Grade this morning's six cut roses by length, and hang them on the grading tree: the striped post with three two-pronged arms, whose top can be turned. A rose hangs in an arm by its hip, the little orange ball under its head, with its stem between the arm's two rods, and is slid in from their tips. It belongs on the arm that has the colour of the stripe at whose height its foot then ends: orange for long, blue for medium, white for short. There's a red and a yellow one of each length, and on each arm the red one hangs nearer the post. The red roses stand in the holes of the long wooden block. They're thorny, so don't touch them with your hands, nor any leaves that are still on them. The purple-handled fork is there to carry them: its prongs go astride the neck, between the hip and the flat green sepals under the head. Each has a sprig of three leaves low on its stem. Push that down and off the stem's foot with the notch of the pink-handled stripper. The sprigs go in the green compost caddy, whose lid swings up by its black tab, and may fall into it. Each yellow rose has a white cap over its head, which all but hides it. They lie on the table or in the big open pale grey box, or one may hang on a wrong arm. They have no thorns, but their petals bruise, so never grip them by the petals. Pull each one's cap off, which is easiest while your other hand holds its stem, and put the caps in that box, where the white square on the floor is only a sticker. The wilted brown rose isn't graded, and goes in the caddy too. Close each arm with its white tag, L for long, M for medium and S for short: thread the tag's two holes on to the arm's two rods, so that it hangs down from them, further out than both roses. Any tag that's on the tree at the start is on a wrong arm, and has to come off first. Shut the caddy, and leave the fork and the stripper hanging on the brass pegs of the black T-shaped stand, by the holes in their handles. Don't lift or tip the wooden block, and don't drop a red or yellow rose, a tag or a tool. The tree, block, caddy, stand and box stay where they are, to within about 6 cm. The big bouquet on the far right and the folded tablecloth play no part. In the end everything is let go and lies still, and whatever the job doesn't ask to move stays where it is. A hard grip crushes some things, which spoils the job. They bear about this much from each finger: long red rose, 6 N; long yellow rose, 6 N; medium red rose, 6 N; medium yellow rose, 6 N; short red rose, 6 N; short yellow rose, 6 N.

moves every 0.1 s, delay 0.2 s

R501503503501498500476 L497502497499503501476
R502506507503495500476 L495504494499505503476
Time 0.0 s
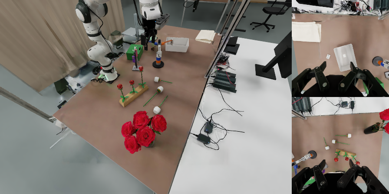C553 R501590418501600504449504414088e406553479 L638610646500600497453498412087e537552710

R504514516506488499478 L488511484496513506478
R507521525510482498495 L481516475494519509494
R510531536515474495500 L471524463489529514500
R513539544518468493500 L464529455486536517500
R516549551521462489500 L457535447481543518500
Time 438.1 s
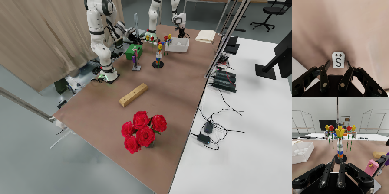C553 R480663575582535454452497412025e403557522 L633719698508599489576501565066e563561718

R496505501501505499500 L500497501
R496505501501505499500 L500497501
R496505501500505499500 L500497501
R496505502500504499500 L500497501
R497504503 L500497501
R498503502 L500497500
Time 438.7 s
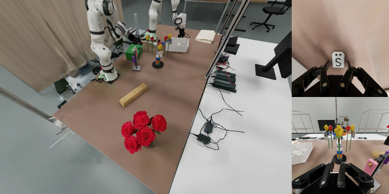C553 R480663575581535452450498414025e404557523 L633719698509599489577501564066e563561718

L500497500
L499497500
L499497500
L499497500
L499497500
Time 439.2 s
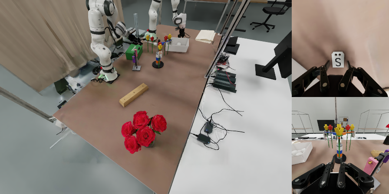C553 R480664576580534451449498414025e405558524 L633719698509599490578500563066e563561718

L499497500
L499497500
L499497501
L499497501
L499497501
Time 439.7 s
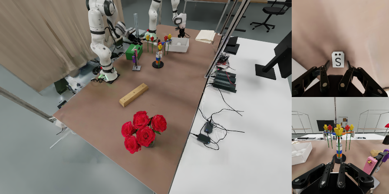C553 R479664576580534451448498415025e405558525 L633719697509599490578500563066e563561718

L499497501
L499497501
L499497501
L499497501
R499493497501499502540 L499498501500500500460
R498487494501499503540 L499498501500500500460
R497475488502497505540 L498499501500500501460
R496464483503495508540 L497500501500500501460
R496455472504493511534 L497500501500500501460
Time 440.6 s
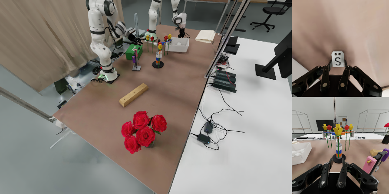C553 R479664575579535450447498415047e403557523 L634718698509599490578499563045e562561718

R496450462506491514521 L497500500500500501460
R497453452507488516508 L497500500500500501460
R497458446509486518500 L497500500
R497469439511484520500 L497493500
R497479435512483522500 L497485500
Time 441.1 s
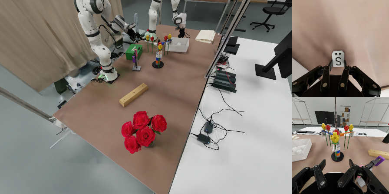C553 R478651569573552457452495412088e388551506 L634718698509599490578499563043e562561718

R496489437511483520500 L497473500
R495497443511484517500 L495462500
R492503456509487513500 L494464500
R491507467507489510500 L493469499
R491507479505491506500 L491482498
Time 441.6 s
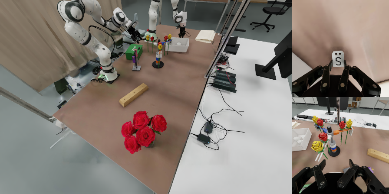C553 R479645547560576476467496406088e366553478 L635712698510599490578498563043e557559718

R493506486504492504500 L490493498
R494503493502493501500 L491500497
R495500497502494500500 L492502497498499502490
R495498500501495499500 L493502496498499502490
R496497500501495499500 L494501496498499502490
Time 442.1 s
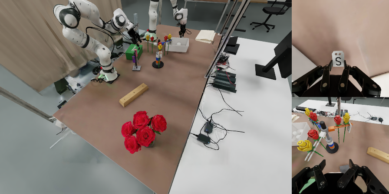C553 R478648538554582483473498404088e361557469 L634705699510599491578497562043e551555717

R496497500501496499500 L494501496498499502490
R496497500501496499500 L494501496498499502490
R496497500501496499500 L494501496498499502490
R496497500501496499500 L494501496498499502490
R496497500501496499500 L495501497
R497497499501496499500 L497500499
R497498498501497499500 L499500502
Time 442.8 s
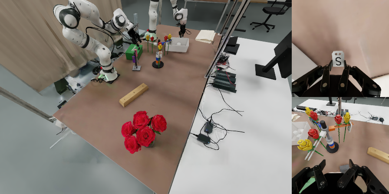C553 R478648539554583484474499403088e361557469 L633706697509599491577499563043e550555717

R498499498 L500500503
L500500503
L500500503
L500500502
L500500502
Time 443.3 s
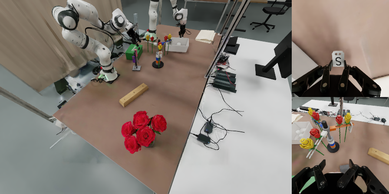C553 R477647539555582486477500403088e359558467 L633706697508599490577500564043e550555717

L500500502
L500500502
L500500502
L500500502
hold
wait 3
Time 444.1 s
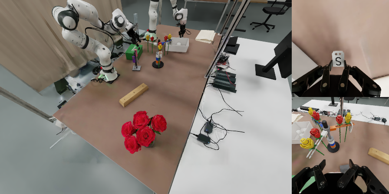C553 R477647539555582487477500403088e359558467 L633706698508599490577500563043e550555717

hold
L498494495500501499490
L496488490499502498490
L492477479499504497490
L487467471500506496490
